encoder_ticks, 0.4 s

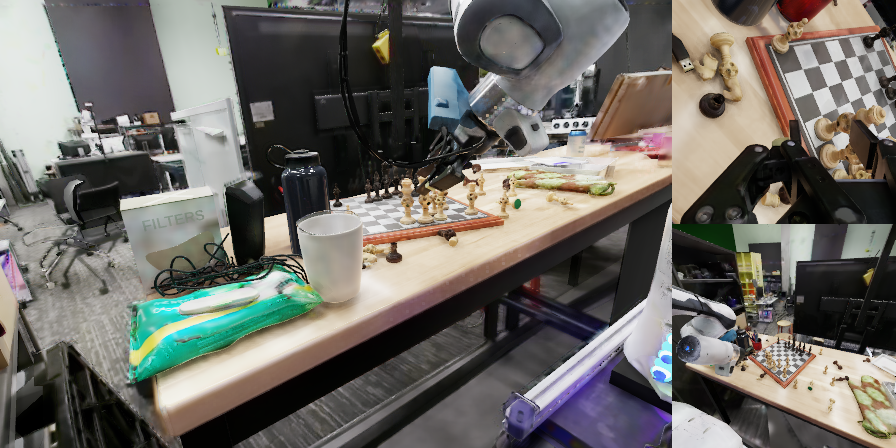R joints 2 -36 34 -159 162 190 0, 366 127 142, 73 11 -67, 58 -63 52, 46. Camera -70 582 273, 82 -48 -31, -53 -84 -9
2068,1635,2431,241,3893,4208,2052,46

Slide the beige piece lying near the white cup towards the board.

1902,1761,2611,318,3852,4089,2145,46
